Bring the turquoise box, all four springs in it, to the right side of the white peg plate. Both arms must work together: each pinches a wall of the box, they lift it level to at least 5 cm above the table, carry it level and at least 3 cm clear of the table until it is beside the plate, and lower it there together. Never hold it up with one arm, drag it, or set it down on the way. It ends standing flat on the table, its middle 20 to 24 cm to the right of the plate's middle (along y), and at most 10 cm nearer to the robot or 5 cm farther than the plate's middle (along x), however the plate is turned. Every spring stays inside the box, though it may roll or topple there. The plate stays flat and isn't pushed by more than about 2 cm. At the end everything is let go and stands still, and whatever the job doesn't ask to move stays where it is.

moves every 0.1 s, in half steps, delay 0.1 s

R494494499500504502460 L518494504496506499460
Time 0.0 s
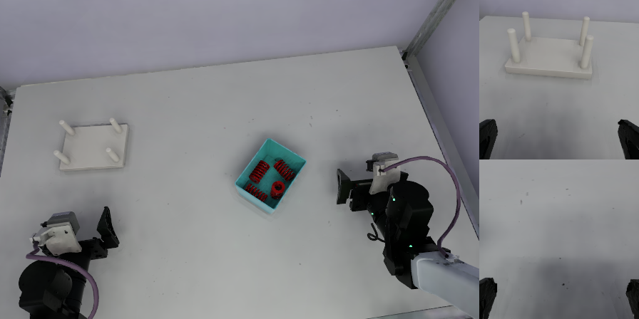C566 R568676325489547587599501512093 L417672299489530595599494514094

R488486496497508504460 L537488509492510499460
R480474495497518508464 L568476517486518500465
R471458494499524510488 L595454531486526500489
R464444499500532514493 L613446542484530500493
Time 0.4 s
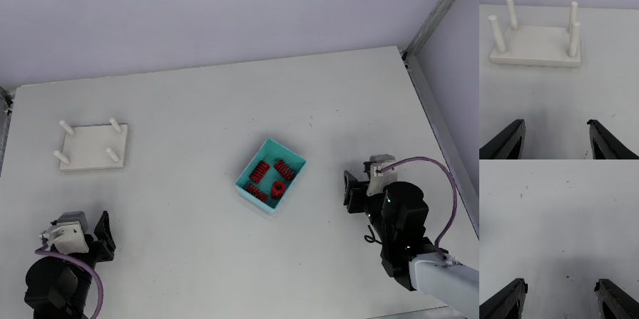C566 R566677323491550586600502509047 L423673298495537593600495507048

R465440501500538516500 L618458538476532499500
R468446498498544516500 L623478533468532500500
R471454492494546515500 L623484529464532499500
R471460488494548515500 L627486528464532499500
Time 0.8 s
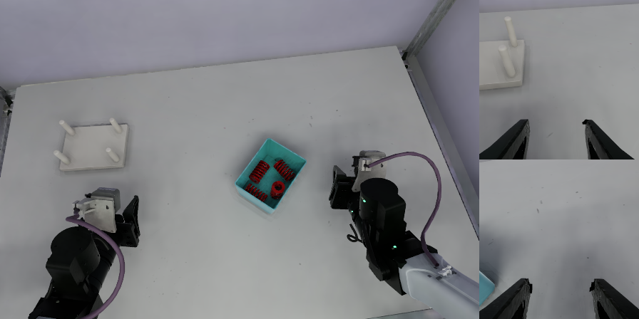C566 R556669322499551586599510495044 L445665306514545588599495487044

R474462486494548515500 L630494526464534499500
R472466484494548515500 L632502522462536499500
R470472484494550513500 L634502521462538497500
R470482482492550513500 L638496521464538497500
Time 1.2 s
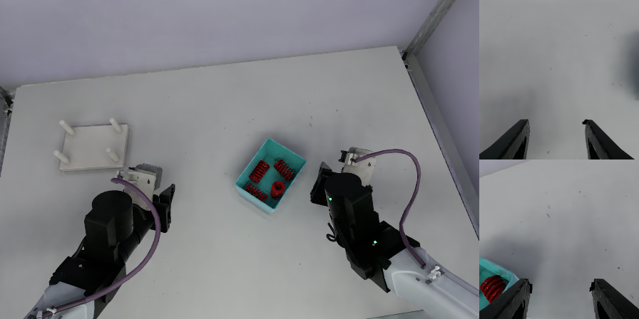C566 R549664321508553584597517480044 L463664311527557578596493473044

R468494480490550511500 L640494521466538495500
R475500476491546509500 L633496516466536495500
R479500477491544507500 L623500513468536496500
R487502476493540505500 L604502506470530496500
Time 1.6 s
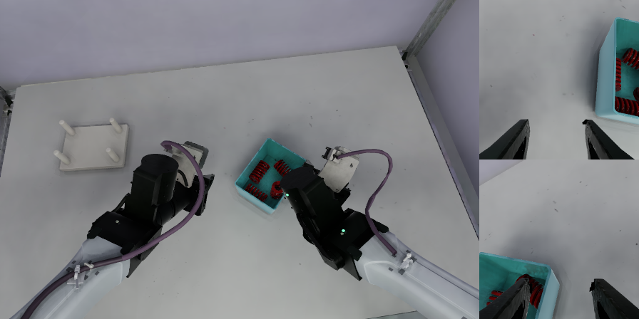C566 R540662319517558579590523463044 L483663317540567563590487457044

R493502479495536503500 L593502503474528496500
R498504482498530500500 L575502496478524497500
R502504484498526498500 L563500495484522496500
R506500489501520496500 L547496494488516496500
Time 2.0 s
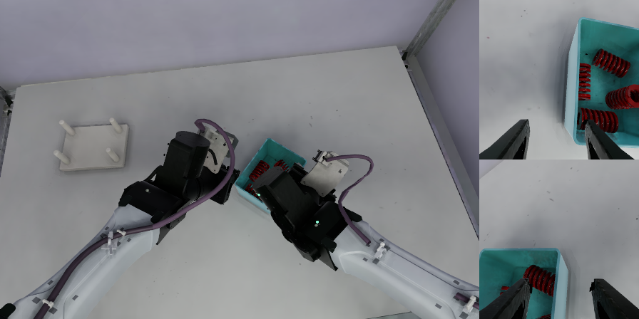C566 R535664317525563574582526449044 L497666319547574548584480449044

R507494493501516496500 L537492495492514497500
R509490495503510494500 L527486496496512497500
R508488499503508492500 L523484497499510496500
R508490499503506492500 L519482497501508496500
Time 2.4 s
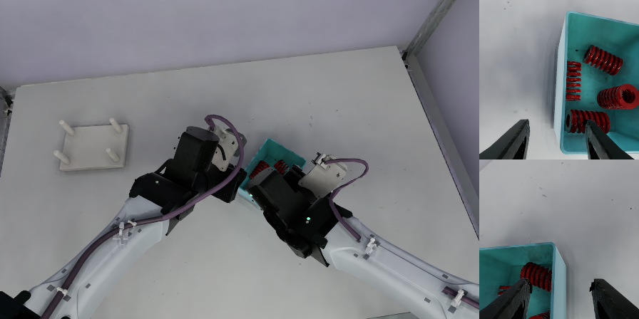C566 R535665316528564572579527446044 L499667319548576544583478448044

R508488499503504490500 L518482498503508496500
R506488501505504491500 L518480500503508496500
R506488501505504491500 L518480500503508496500
R506488501503504490500 L518480500503508496500
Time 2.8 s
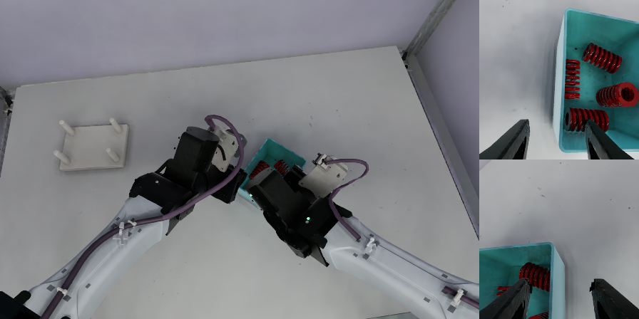C566 R535665316528564572579527445044 L499667319548576543583478448044

R506488501503504492500 L520480501505508497500
R506488501503504492500 L520480501505508497500
R506488501503504492500 L518482500505506497500
R506488501503502492500 L514486500503506496500
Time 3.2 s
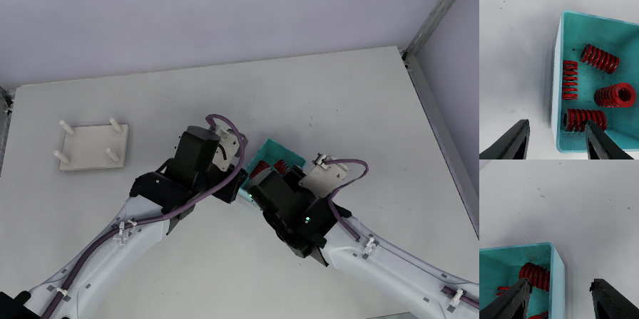C566 R535665316529564571579527445044 L499667319549576543582477447044

R506488501503502492500 L512486502503506496500
R506488501503502492500 L512486502503506496500
R506488501505502493500 L512486504502504498500
R506488501505504493500 L512486504
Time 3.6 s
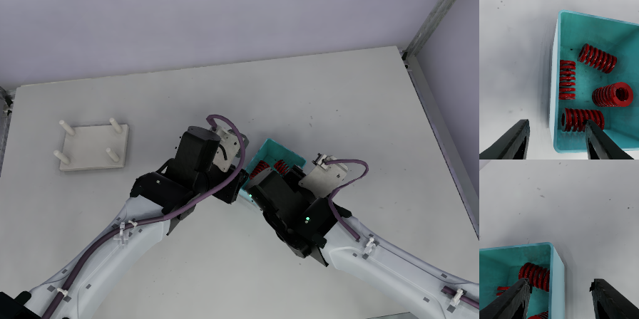C566 R535665316529564571579527445044 L500666318549576543582477447044

R506488501505504493500 L510486503
R506488501503502492500 L510488501
R506488501503502492500 L510490501
R506488501503502492500 L510490501
R506488501505502493500 L510488501
R506488501505502493500 L510490501
R506488501505504493500 L510490501
R506488501503504492500 L510488501
R506488501503502492500 L510490501
R506488501503502492500 L510488501
R499490506500502488500 L513490508508504501500
R492492511494500485500 L516492514514502504500
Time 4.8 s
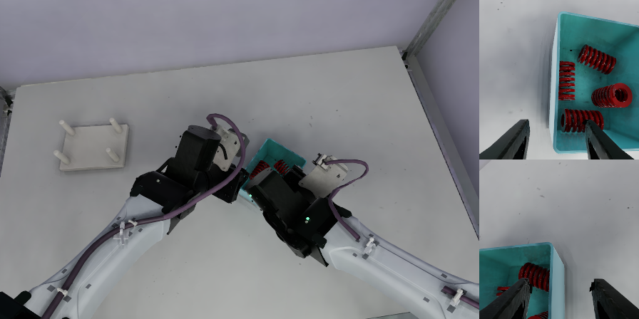C566 R535665316529564571579527444044 L500666318549576543582477447044

R489508521490500483500 L521502521517502506500
R493522523488500482500 L526512530519500509500
R503540523490500483500 L526522534517500506500
R511550522492498485500 L524526534516500504500
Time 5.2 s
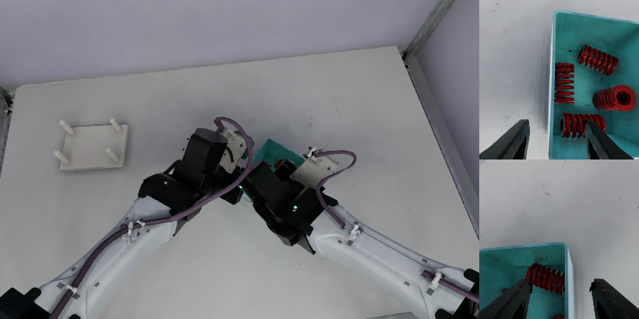C566 R532667319531565569580522444044 L502669319547576544582481445044

R513542522495498489500 L520516533516500502500
R515534526499500494500 L520506533516500498500
R513532520 L518498529514500498500
R512534514 L519498525512500498500
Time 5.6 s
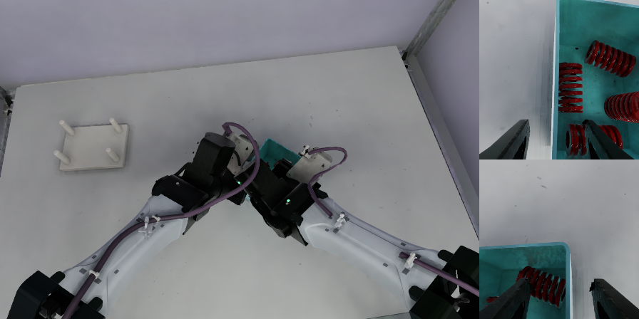C566 R532672322532566568581519444044 L504675321545577545582484445044

R513532510499498494500 L515498520510500497500
R513530508499500494500 L514496518510500497500
R513522506499500494479 L510494516510500499479
R512518504499500494479 L508496513508500499479
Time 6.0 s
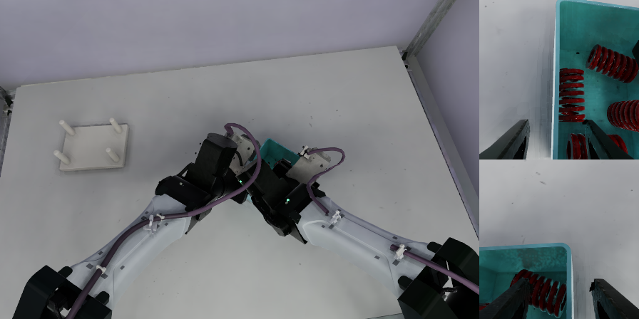C566 R533676323532566568581519444040 L505677322546576546582484445040

R512514500499500494472 L507496511508500499472
R512512500497500494485 L507498509506500501485
R512512500497500495491 L505498509506500501491
R510512499 L510500503
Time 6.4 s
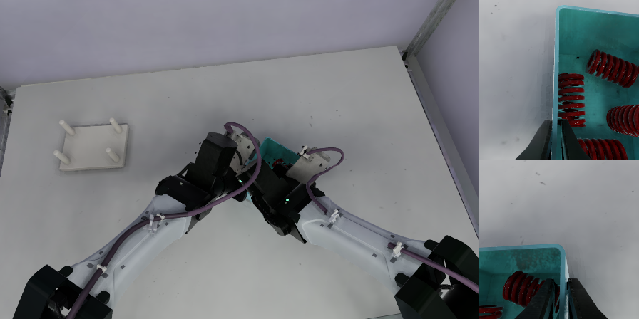C566 R533677324533565569581518445009 L505676324545575549582485445009

R508512499 L510500503
R508512499 L510500503
R508512499499500496491 L510500501504502499491
R508512499499500496491 L510500501504502499491
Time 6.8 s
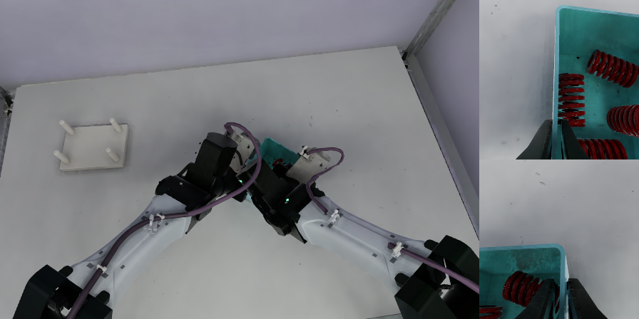C566 R533677324533565569582517445007 L504676324545575549583486446006

R506512499 L512500498
R506512501 L513500496
R506512501 L513500496
R506512501 L513500496
R506512501 L513502496
R506512501 L513502496
R506512501 L513500496
R506512501 L513502496
R506512501 L513500496
R506512499 L513502496
R506512501 L513500496
R506510501 L513502496
R506510501 L513500496
R506512501 L513502496
R506512499 L513500496
R506512499 L513500496
R506512501 L513500496
R506512501 L513500496
R506510499 L513500496
R506510501 L513500496
R506512499 L513502496
R506510501 L513500496
R506512501 L510500497
R506510501 L510500497
R506512499 L510500497
R506512499 L512500498
R506510501 L513500496
R506512501 L510500497
R505478505504502501496 L508468503505502497496
R503446508508502501496 L505434509509500495496
R504414513510502501496 L504400513511500493496
R506382515512504502496 L506366515513500492496
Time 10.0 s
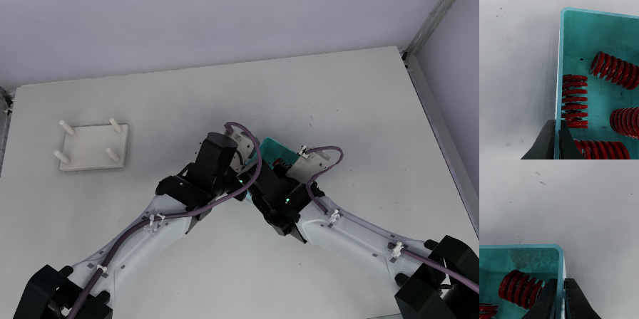C566 R534677323533565568583515446004 L504676324544575550583487446004

R504354517514504504496 L506336517514500490496
R501334520517504506496 L503314521518500488496
R487328522521500509497 L490306517518494486497
R473328522521494509497 L474306511518488486497
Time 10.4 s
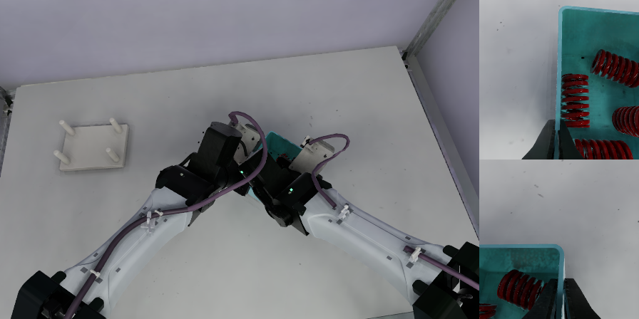C566 R535668324536566566583510445004 L506668325544576548582488444004

R439350536521482511497 L438332510516476488497
R407372548520470513497 L408354510514464488497
R375398558518460515497 L380382508514454490497
R354424565516454516497 L364410506509448491497
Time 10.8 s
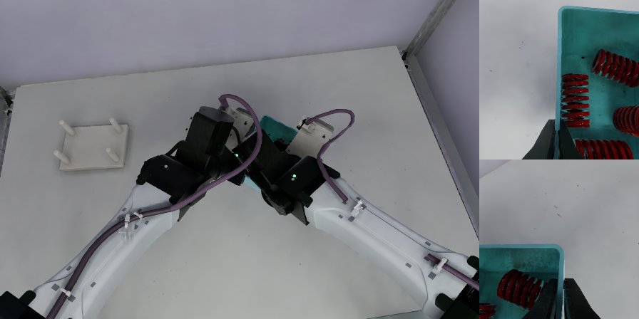C566 R530655328532564570587510451004 L501655327541574554586488450003

R339446571514450518497 L356432506507444491497
R338450575514448518497 L359438511511442491497
R340442575516448518497 L365434512513442492497
R338434575520448519497 L365428514517442492497
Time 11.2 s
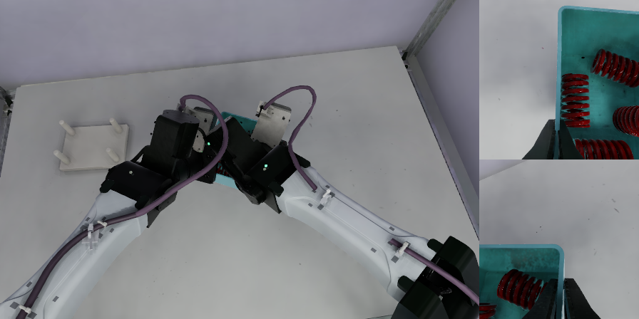C566 R510656335514568572596509473004 L482657327527576559595488473003

R347430570520452519497 L373426517519446495497
R356434565520456519497 L383430514521450495497
R375440558520462519497 L401438513521456495497
R390446550518466519497 L416444511521460495497
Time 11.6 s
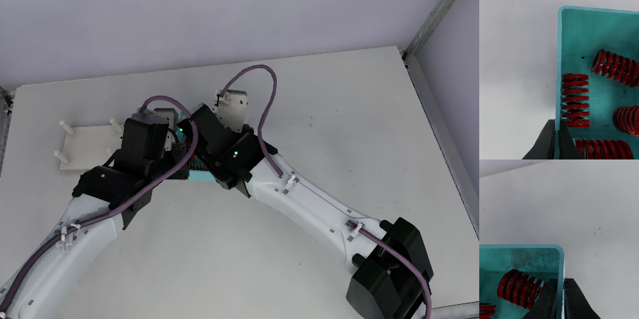C566 R490659343496569573599510496004 L465659328512577562599489496003

R414446541517474521497 L436444509521468495497
R428440537517480521497 L446438509521474495497
R450430529519488521497 L462428509523482497497
R460422527519494521497 L470420510523486497497
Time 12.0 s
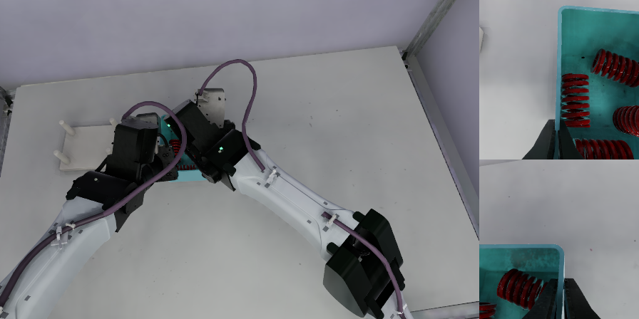C566 R481664345487570570599510508003 L457663328504578562599489508003

R468418526519496521497 L476418511525490497497
R470416526519498521497 L478416511525490497497
R470418524519498521497 L478416511523490497497
R472416524519498521497 L478414511523492497497
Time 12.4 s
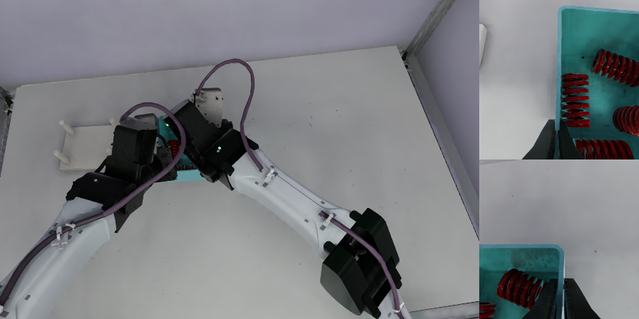C566 R480664346486570570599510509003 L457664328503578563599489509003

R473418522519498521497 L481416509523492497497
R473418522519498521497 L481416509523492497497
R473418522519498521497 L481416509523492497497
R473418522519498521497 L481416509523492497497
R473418522519498521497 L479416509523492497497
R475420523519498521497 L481418509523492497497
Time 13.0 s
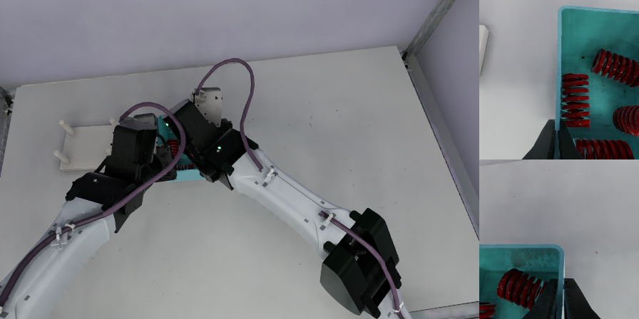C566 R479663346486569571599510510003 L456663328502577563599489510003

R479430519516500518497 L487428508519494495497
R488446516512502516497 L493442507515496494497
R494456513508504515497 L497450506513498492497
R494460511508504515497 L499452504511498493497
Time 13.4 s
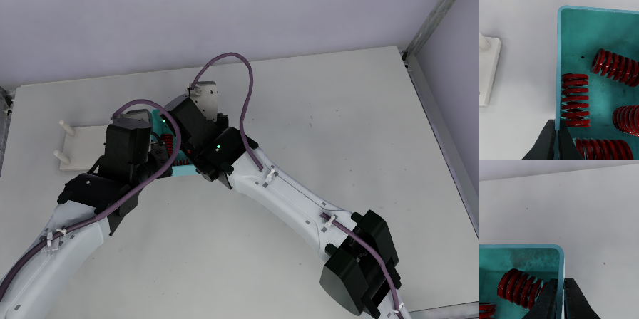C566 R477659347482566573598512513003 L454659329500575566599491511003

R494460511508504515497 L499454504511498493497
R494460511508504515497 L499454504511498493497
R496460512508504515497 L499454504511498493497
R496460512508504515497 L499454504511498493497
R494460511508504513497 L499454504511498493497
R497462510506504513497 L499454504511498491497
R499464510506506513497 L501458504511500491497
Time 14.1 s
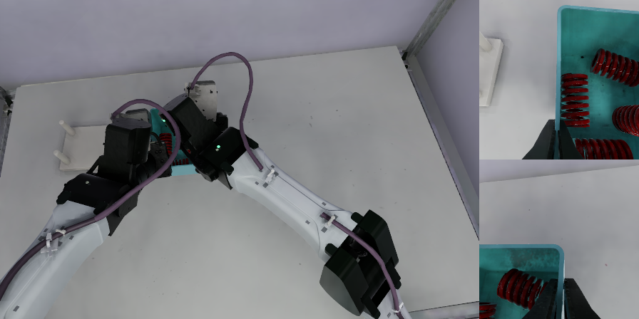C566 R476658348481565573598513513003 L454658329499574567599491512003

R501466510504506513497 L503462505509500491497
R503472508505506511497 L506468503509500491497
R505476509503506510497 L508470503507500491497
R507478509503506510497 L508472503507500491497
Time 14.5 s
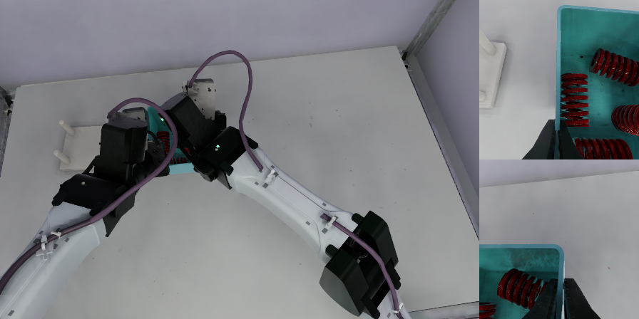C566 R475657348480564574598514514003 L453657329499574568599491512003

R507478509503506510497 L508472503507500491497
R507496507503506510497 L510490503507500491497
R507516507501508510497 L510508503505500491497
R509544507501508508497 L510536503505500491497
R511568508499508508497 L512558504503500490497
R513576510499508508497 L513566506503502490497
R518576513499510508497 L517566510503502490497
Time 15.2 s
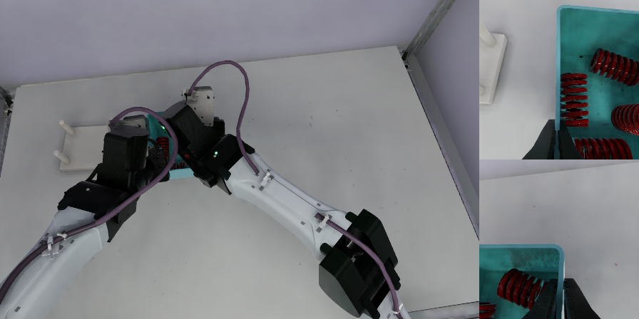C566 R474665346478565573598515516003 L452664327497574567599491513003

R524570517497512504497 L522560517503502490497
R526570518496512501497 L522560517499504490497
R526568516492512499497 L522558513497502492497
R525576511490512499497 L521564509493502491497
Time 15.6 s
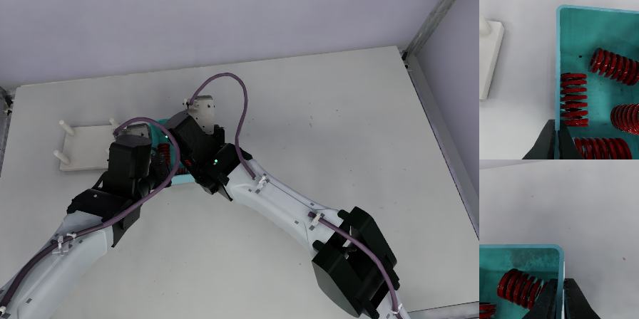C566 R474669347478564574597515516003 L452668327498574567599491513003

R525582506486512496497 L520570505489502492497
R524584503487512494497 L520572501487502492497
R524582501485510494497 L518570498487502494497
R524580499485510492497 L519568497487502494497
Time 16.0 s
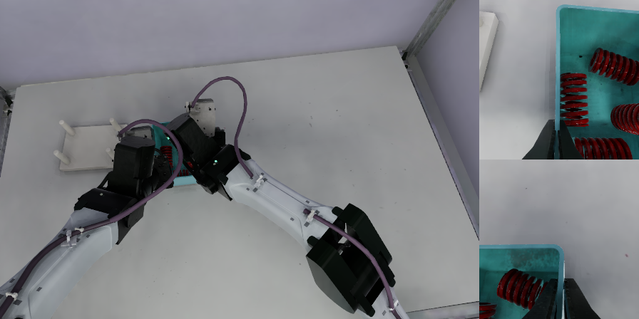C566 R474674347479566572598515515003 L452673327498575566599492513003

R524566501489510492497 L519556497489502494497
R524554501491510493497 L518548498491502493497
R524550501491510493497 L518544498491502493497
R526550502491510493497 L518544498493502493497
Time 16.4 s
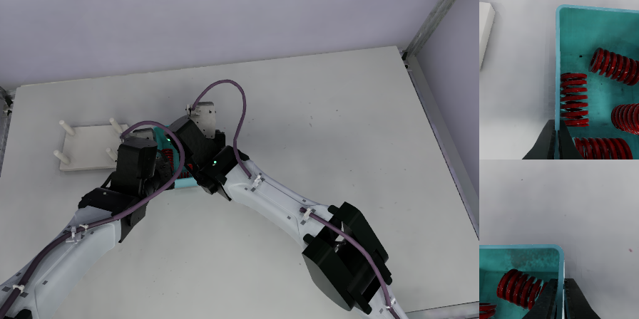C566 R474677347479567571598515515003 L452676327497577564599492513003

R526552502491510493497 L518544498491502493497
R524550501491510493497 L519544497491502493497
R524550501491510493497 L518544498491502493497
R524552501491510493497 L518544498493502493497
R531558494490508484497 L499558494488498500497
R536566487489504476497 L480572487483494508497
R536566487489504478540 L482572487483494508540
R536566487489504478540 L482572487483496508540
R536566487487504478532 L484572488483496508532
R539570483485504476500 L478576481480494511500
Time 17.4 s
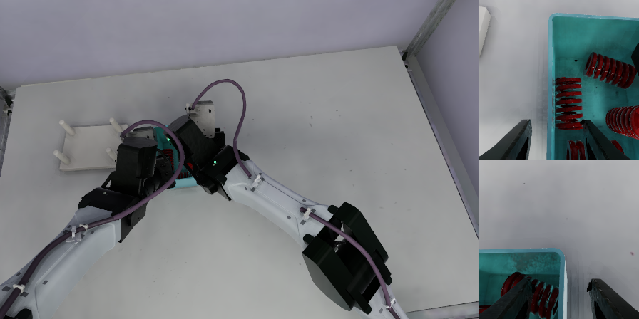C566 R473676347478566572598516515041 L453675328500575566599490513042

R541570481485504476500 L479580477478494511500
R539572481485504476500 L477582477476494513500
R539572481485504476500 L475582474476494513500
R539572481485504476500 L475582474476494513500
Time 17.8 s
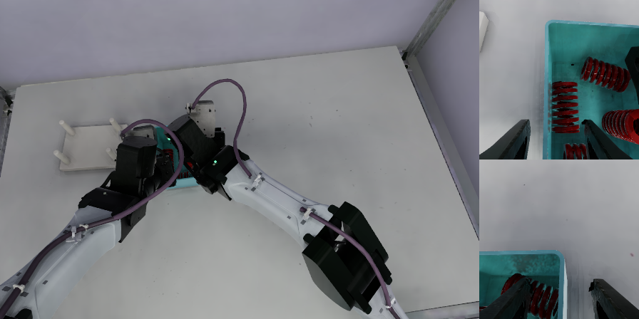C566 R474676348478566572598516515043 L453674329500574567599488512043

R539550481485504474500 L475562474476494513500
R539530481485504476500 L475540474476494513500
R537488479485504476500 L476498472476494513500
R535450479487502478500 L476456472478494513500
R536430471488502482500 L477428464482496512500
